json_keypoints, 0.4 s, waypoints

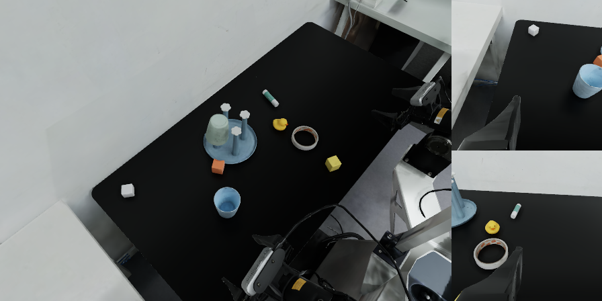R 171 -310 203, 92 -9 -38, -6 -100 7, 100. L 195 308 226, 83 4 -55, 8 -100 5, 100. Camera 136 430 885, 35 -38 -86, -74 -67 0
{"right": {"points": [60.8, -300.0, 248.1, 175.2, -250.5, 198.2, 167.4, -370.3, 206.9]}, "left": {"points": [94.7, 302.3, 292.4, 199.8, 247.7, 229.0, 189.6, 367.5, 223.3]}}

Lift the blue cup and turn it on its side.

{"left": {"points": [206.9, 246.3, 278.6, 269.4, 188.5, 174.7, 249.6, 307.0, 166.7]}}
